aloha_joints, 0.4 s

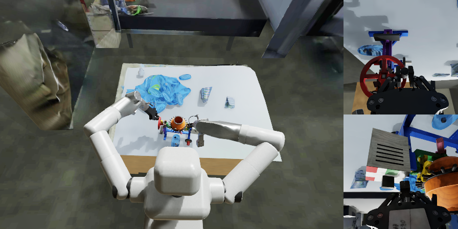R joints 111 45 -116 -118 -34 -21 54, 443 -107 185, 49 13 -86, -26 97 0, 0. L joints -104 32 127 -65 121 -3 63, 504 133 151, -5 -50 -86, 99 -11 0, 13. Camera -122 19 1243, 51 1 -86, 3 -100 1
[-1.810, 0.567, 2.211, -1.140, 2.116, -0.060, 1.095, 0.19, 1.943, 0.782, -2.030, -2.052, -0.601, -0.361, 0.939, 0.00]

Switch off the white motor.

[-1.810, 0.567, 2.211, -1.140, 2.116, -0.060, 1.095, 0.03, 1.957, 0.838, -2.044, -2.066, -0.622, -0.404, 0.923, 0.00]
